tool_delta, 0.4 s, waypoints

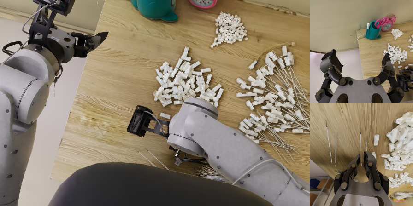R 55 1022 103, -10 99 4, 36 0 93, 9. L -162 798 318, 30 59 75, 92 2 -38, 121. Camera 1041, 0 98 18, 100 0 0

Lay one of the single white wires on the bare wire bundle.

R500498510500500499499
